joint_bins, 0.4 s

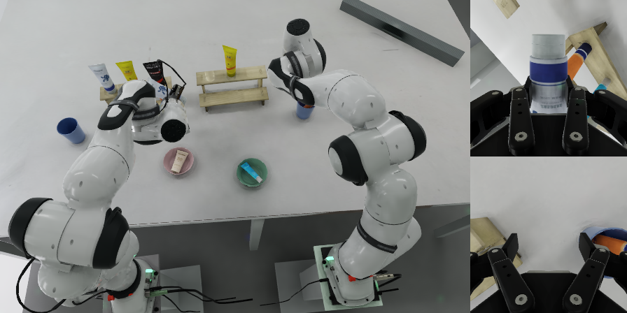R joints 26 20 -14 -98 -5 128 51, 685 -263 134, 23 -10 -97, -56 -83 -5, 78. L joints 36 -16 -57 -135 71 165 30, 592 210 199, 80 15 -58, -56 53 -64, 38. Camera -150 1 1143, 45 -1 -89, -7 -100 -2

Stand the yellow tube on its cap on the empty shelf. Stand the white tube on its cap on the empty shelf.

109 134 127 137 150 108 102 228 143 156 97 145 177 93 115 0
